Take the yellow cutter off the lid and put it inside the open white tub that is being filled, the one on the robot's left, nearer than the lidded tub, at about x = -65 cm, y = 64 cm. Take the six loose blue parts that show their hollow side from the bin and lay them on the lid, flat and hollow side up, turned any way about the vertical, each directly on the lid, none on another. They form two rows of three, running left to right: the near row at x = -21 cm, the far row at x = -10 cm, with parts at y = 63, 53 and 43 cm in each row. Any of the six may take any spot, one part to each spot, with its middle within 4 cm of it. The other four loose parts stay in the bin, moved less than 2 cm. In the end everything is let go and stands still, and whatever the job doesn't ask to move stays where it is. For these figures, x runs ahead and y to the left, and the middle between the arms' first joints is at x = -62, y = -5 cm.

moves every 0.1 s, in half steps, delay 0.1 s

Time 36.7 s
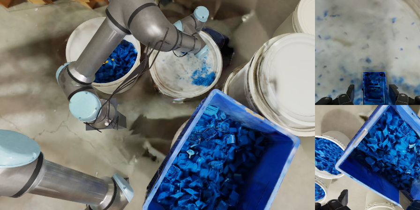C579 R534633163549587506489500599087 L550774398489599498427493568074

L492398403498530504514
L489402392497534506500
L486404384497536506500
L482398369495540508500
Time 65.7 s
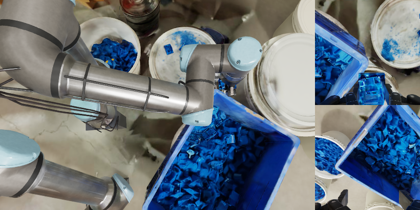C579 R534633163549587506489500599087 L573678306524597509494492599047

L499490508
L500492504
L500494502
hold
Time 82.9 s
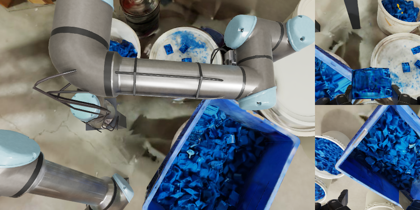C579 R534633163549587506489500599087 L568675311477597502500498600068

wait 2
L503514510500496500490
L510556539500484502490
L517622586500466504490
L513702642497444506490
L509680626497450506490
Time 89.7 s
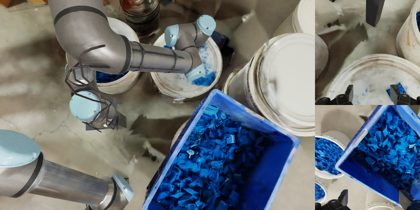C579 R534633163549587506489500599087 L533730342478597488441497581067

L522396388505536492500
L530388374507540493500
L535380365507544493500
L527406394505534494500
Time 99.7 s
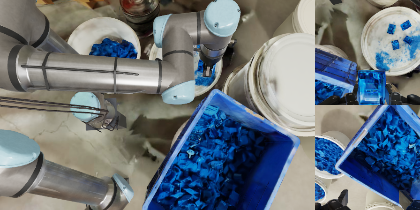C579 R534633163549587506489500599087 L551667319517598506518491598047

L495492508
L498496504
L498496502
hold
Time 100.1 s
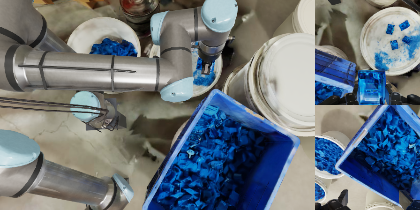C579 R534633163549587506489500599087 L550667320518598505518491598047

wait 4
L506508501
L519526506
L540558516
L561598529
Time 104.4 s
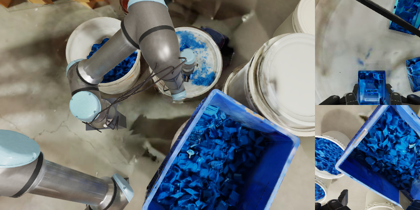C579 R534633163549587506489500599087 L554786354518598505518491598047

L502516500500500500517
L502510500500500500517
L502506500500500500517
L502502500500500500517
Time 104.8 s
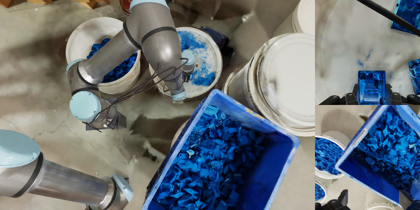C579 R534633163549587506489500599087 L554788354517598505518491598047

L502500500500500500516
hold
hold
hold
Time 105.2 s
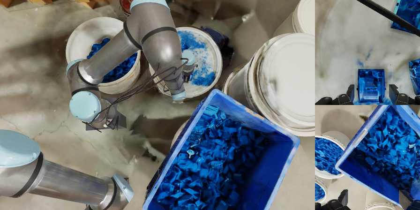C579 R534633163549587506489500599087 L554788354517598505518492598063

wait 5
L498478496
L495456493
L488414479500500502500
L484378466499502506500
L481352454497502512500
L478338445496504516500
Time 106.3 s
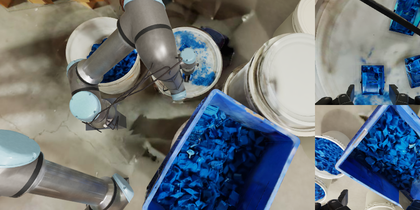C579 R534633163549587506489500599087 L553777351516599505519492598063

L477330437496504518500
L481370450497504514500
L481368448496504516500
L480366444496504516500
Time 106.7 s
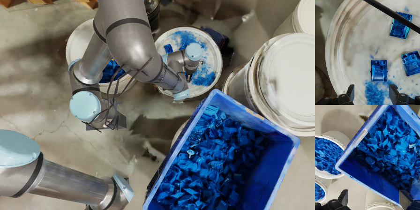C579 R534633163549587506489500599087 L550759344509600503521495598063

L481352438496504518500
L481340430496504520500
L480332425496504520500
L484370442498504516500
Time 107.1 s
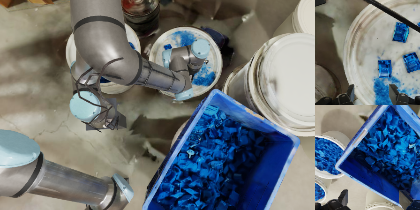C579 R534633163549587506489500599087 L548742337501600501523499597063

L485370436496504516500
L485368432496504516500
L487362416496504516500
L488354402496504518500
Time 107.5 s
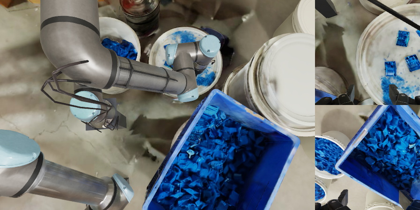C579 R534633163549587506489500599087 L546726329495600500524502597063

L498358387496504520500
L500392409496504516500
L509396402496504516500
L518400393496504516500
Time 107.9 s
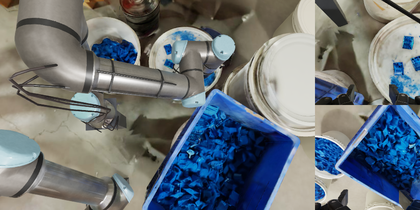C579 R534633163549587506489500599087 L546710317487599498526505597063

L527394380496504518500
L534390367496504518500
L539386361496504520500
L532414393497504514500
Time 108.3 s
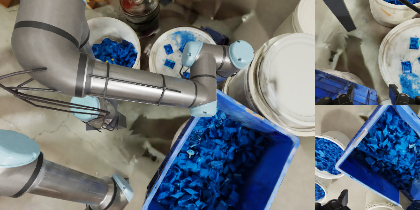C579 R534633163549587506489500599087 L549697302480598497527509596063

L534416391496504516500
L536414387496504516500
L539414383496504516500
L541414382496504518500
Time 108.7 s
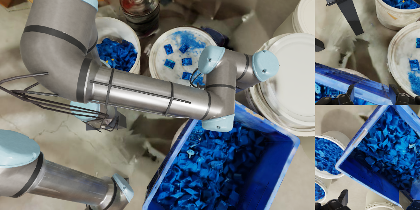C579 R534633163549587506489500599087 L554687289473596496528512595063

L530436411499504514500
L521456440499502508500
L512476465
L506488483
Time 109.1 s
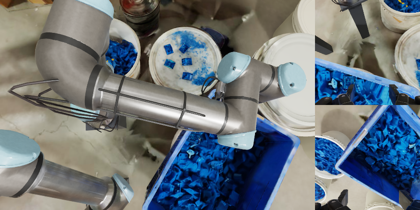C579 R534633163549587506489500599087 L557679278468595495528514595063

L503496490
L502498496
hold
hold
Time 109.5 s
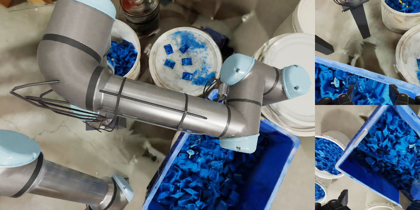C579 R534633163549587506489500599087 L558679277468595495528514595063

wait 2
L501522488
L507576454500500502500
L506650410500502504500
L494718369499502506500
L490690386499502506500
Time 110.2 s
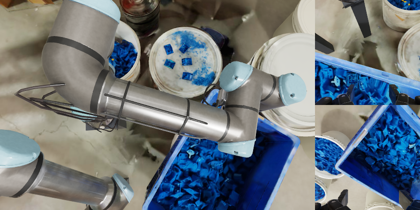C579 R534633163549587506489500599087 L559690271468594495528515595063

L471712376499502506500
L456704385499502506500
L452678400
L461628429
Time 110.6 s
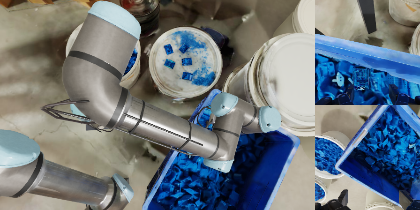C579 R534633163549587506489500599087 L556715256465594495529516594063

L472580457
L484542478
L491522491
L494510495
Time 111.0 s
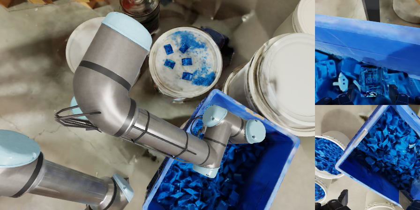C579 R534633163549587506489500599087 L553724250465593495529516594063

L496504500
hold
hold
L502496502
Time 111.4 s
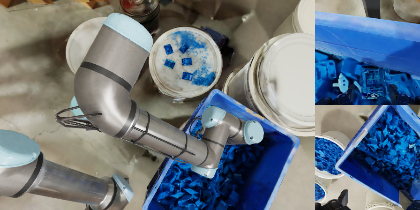C579 R534633163549587506489500599087 L552725250464593495529516594063

L502496502
L502496502
L502496500
L504496500
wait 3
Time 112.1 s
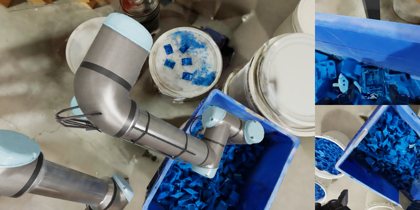C579 R534633163549587506489500599087 L552725250464593495529516594063

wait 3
L498504500
L496506500
L496508500
L494508499
L496508500
L496508500
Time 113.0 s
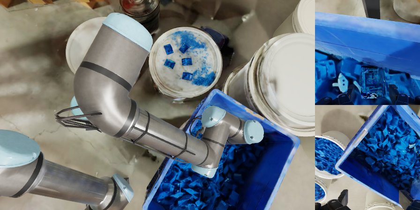C579 R534633163549587506489500599087 L552725250465593495529516594063

L496510500
L494510499
L494512499
L494512499
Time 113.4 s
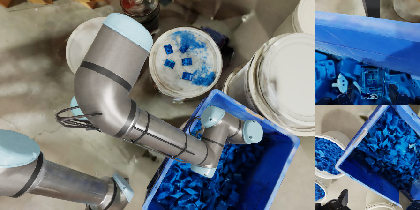C579 R534633163549587506489500599087 L552726250465593495529516594063

L494512499
L494510499
L494510499
L494510499
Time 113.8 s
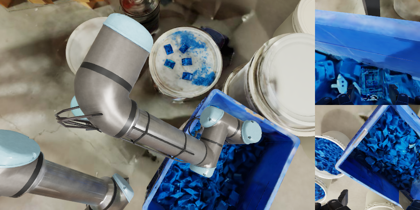C579 R534633163549587506489500599087 L551727250465593495529516594063

L494510499
L494512499
L496510500
L496510500
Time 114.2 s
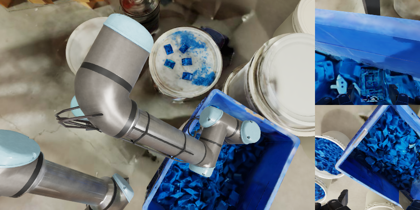C579 R534633163549587506489500599087 L551728250465593495529516594063

L496510500
L494510499
L494510499
L494510497
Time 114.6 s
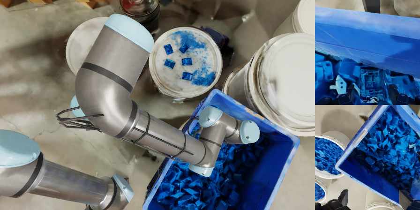C579 R534633163549587506489500599087 L551728250465593495529516594063

L494510497
L494512497
L494512499
L494512499
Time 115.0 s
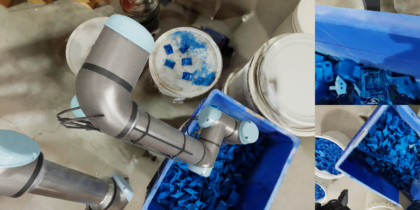C579 R534633163549587506489500599087 L550729250465593495529516594063

L494512499
L496510500
L496510500
L496510500
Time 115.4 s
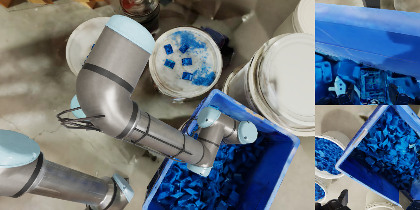C579 R534633163549587506489500599087 L550730250465593495529516594063

L494510499
L494512499
L494512499
L496510500
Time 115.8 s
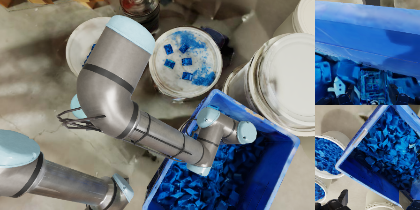C579 R534633163549587506489500599087 L550731250465593495529516594063

L496510500
L496510500
L496508498
L496506498
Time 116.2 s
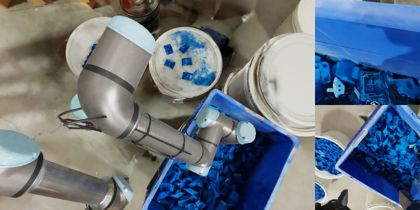C579 R534633163549587506489500599087 L549732250465593495529516594063

L496504498
L496504500
L496504500
L498504500
hold
L500502500500498502460
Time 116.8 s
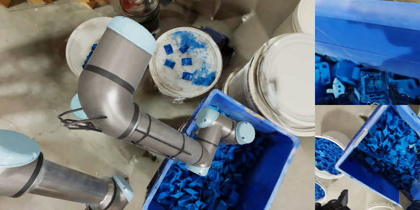C579 R534633163549587506489500599087 L549733250464593495529516594063

L500500500500498502460
L500498500500500502460
hold
L502498500500500500460
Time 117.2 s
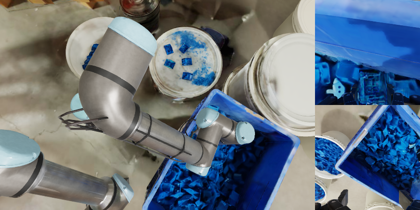C579 R534633163549587506489500599087 L549733250464593495528516595047

L502498500500500500460
L502500500500500500460
L500500500500500500460
hold
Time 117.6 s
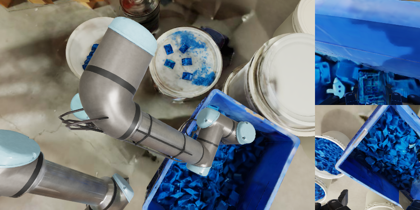C579 R534633163549587506489500599087 L549733250463593495528516595047

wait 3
L508480503
L516460504
L531414513502492498490
L544374521504484496490
L548346537508472497490
L549330554511460495490
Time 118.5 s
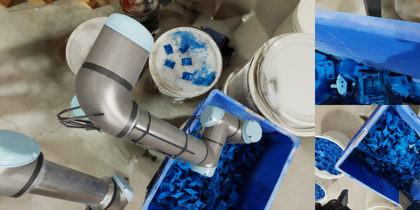C579 R534633163549587506489500599087 L553722252464593495525515596047

L537366546508466497490
L529368564510460497490
L524368579513456495490
L505370605515450496490
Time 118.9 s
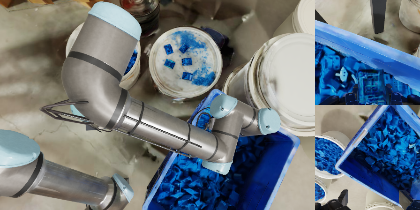C579 R534633163549587506489500599087 L557705258466594493509511599047

L488370625517446496490
L485402603513458495490
L468408611513456495490
L455408616513454495490
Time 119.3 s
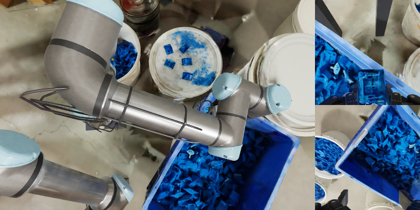C579 R534633163549587506489500599087 L556691272469595492489505599047

L440402628515450496490
L429398639517446496490
L442420608512458497490
L438420610512456497490
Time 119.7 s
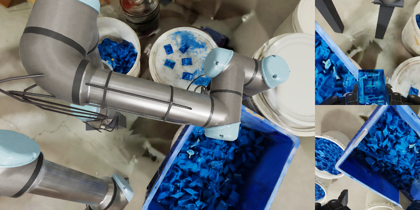C579 R534633163549587506489500599087 L550680287473596492469499595047

L433416614512454497490
L431414617512452497490
L431412619514452498490
L448432589510464497490
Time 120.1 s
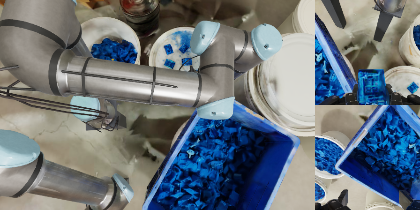C579 R534633163549587506489500599087 L542670300475597492452495588047

L465454561508476497490
L480472534504486498490
L490486517502492498490
L495492508
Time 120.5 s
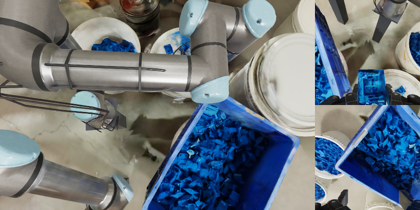C579 R534633163549587506489500599087 L538665307477597493443493582047

L498494504
L498496502
hold
hold
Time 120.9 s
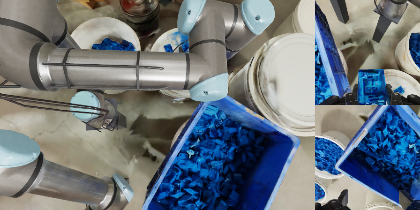C579 R534633163549587506489500599087 L538665308477597493442493581047

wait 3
L506510503
L519534512
L537574526
L555622546
L569672566
